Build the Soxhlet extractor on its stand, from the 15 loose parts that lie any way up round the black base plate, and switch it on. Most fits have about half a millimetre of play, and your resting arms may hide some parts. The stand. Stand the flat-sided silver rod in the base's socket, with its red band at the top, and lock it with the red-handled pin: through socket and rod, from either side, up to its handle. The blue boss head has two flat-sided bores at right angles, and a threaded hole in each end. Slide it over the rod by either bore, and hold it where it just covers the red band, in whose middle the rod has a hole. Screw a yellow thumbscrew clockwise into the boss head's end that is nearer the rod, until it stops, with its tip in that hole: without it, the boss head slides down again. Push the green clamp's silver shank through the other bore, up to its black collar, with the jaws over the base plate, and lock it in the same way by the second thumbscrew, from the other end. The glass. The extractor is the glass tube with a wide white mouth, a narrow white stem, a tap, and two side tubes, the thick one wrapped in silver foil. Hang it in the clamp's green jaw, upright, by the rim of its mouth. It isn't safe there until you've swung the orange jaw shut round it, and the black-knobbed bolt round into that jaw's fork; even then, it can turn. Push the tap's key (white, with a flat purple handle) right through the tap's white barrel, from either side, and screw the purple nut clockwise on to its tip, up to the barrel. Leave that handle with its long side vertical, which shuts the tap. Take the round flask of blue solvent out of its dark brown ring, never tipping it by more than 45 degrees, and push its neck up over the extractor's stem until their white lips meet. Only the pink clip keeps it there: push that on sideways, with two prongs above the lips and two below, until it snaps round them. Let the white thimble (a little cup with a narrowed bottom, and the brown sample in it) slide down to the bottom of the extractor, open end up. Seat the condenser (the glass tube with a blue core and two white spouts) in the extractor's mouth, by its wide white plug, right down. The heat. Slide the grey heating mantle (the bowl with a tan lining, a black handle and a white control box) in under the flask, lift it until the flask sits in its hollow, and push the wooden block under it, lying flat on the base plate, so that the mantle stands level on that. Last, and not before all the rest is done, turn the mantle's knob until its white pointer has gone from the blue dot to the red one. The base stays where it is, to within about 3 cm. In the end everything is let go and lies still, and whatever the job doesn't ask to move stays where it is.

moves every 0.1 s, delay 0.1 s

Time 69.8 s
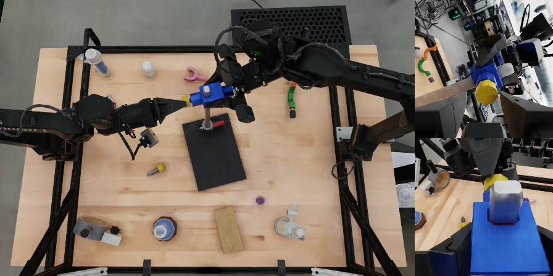C578 R497661311416551480476498597042 L486661307597501525508404474039

L499500500468500492500
L500500500489500497500
hold
hold
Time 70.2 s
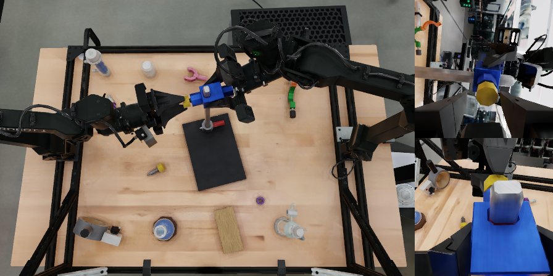C578 R497661311416551480476498597042 L486661307597500525497401512039

hold
hold
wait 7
L499500501500500500461
L500500501500500500461
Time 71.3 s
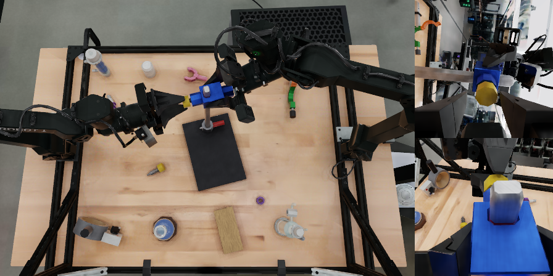C578 R497661310416551480476498597042 L486660307597500525497401512027

L500501500500500501473
L500501499500500501474
L500501500500500500474
hold
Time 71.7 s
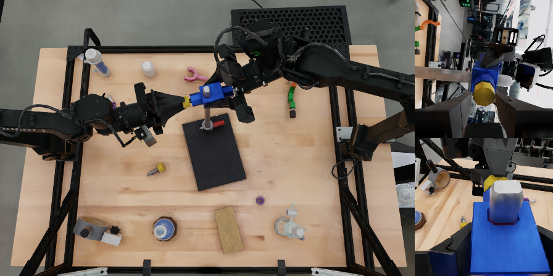C578 R497661310416551480476498597042 L486660307597500525497401512027

hold
L500500500523500506490
L500501500545499512490
L500500500557499514490
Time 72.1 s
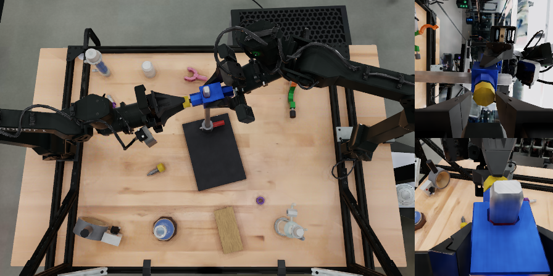C578 R497661310416551480476498597042 L486660308597500525504402483027

L500501500556499514490
L500501500556499514490
L500501500556499514473
L500501500534499508473
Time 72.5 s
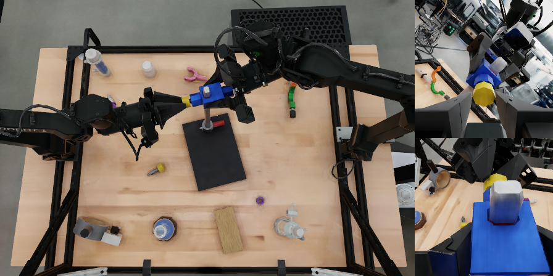C578 R497661310416551480475498597042 L486659307597500525521444420027

L501501500512500503473
L500501500499500500474
L500500500499500500475
L500501500500500500475
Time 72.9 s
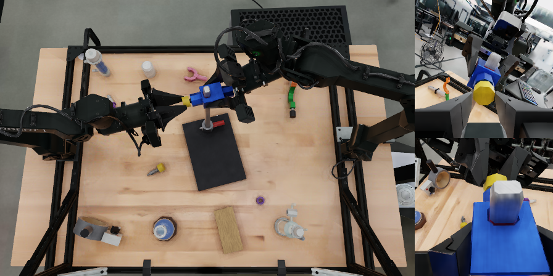C578 R497661310416551480476498597042 L486659307597500525522453414026

hold
hold
hold
hold
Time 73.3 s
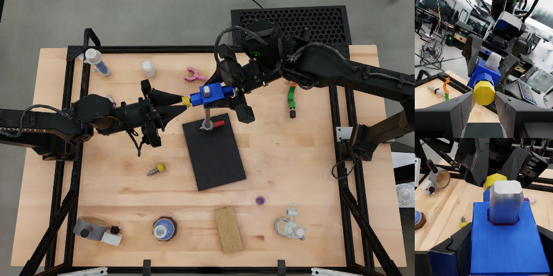C578 R497661310416551480476498597042 L486659307597500525522453414026

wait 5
L500500500500500500516
L500500500500500500516
L500500500500500500514
L501497500
L501496500
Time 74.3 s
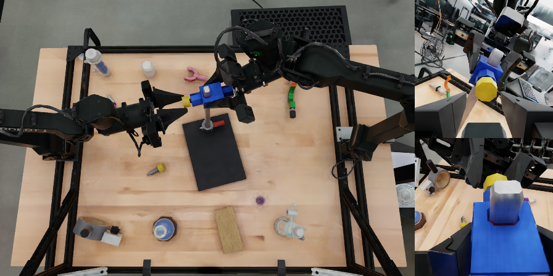C578 R497661310416551480476498597042 L486661307597501525523453414040

L500498500
hold
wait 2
L495500499
L490501497
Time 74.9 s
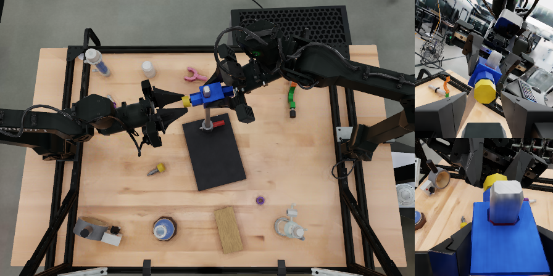C578 R497661310416551480476498597042 L486660307597500525522453414040

L488500497
L492500498
L493500499
L492501499
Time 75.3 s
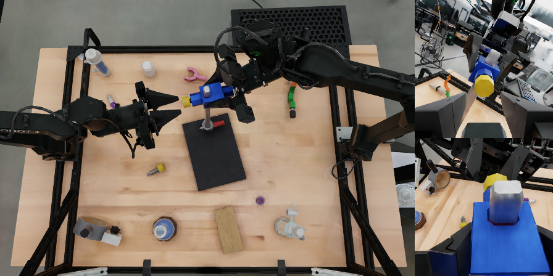C578 R497661310416551480476498597042 L482660306597500525522453414040

L492501498
L493501498
L494500498
L496500499
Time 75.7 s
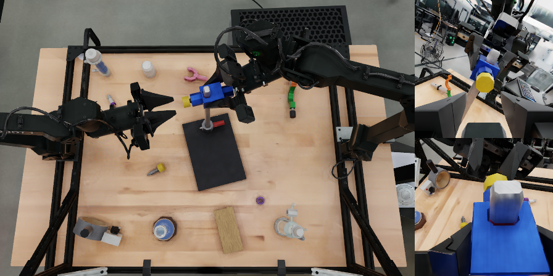C578 R497661310416551480476498597042 L479660305597500525522453414040

L496500499
L495500499
L494501499
L495500499
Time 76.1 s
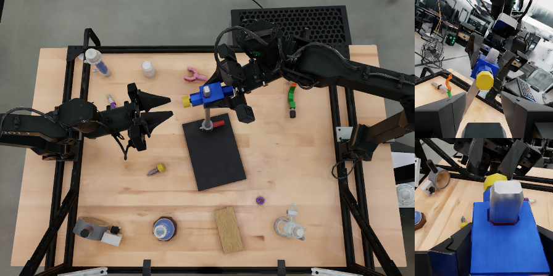C578 R497661310416551480476498597042 L477660305597500525522453414040

L495501499
L495500499
L495500499
L495500499
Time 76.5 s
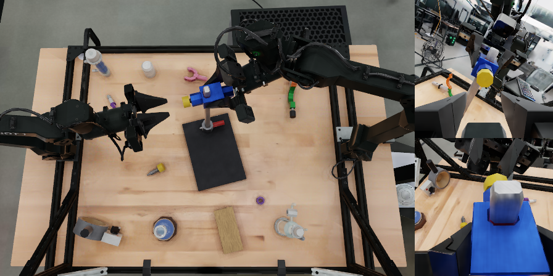C578 R497661310416551480476498597042 L476660304597500525522453414040

L497500499
L497501500
L496501499
L496501499
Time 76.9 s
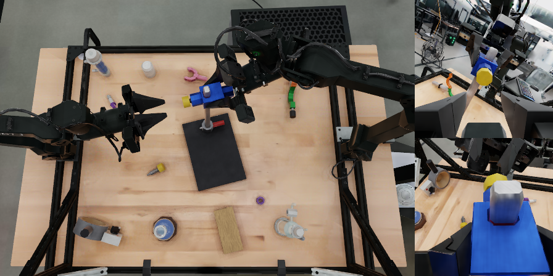C578 R497661310416551480476498597042 L474660304597500525522453414040

L498500499
hold
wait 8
R500500499500500500516
R500500499500500501516
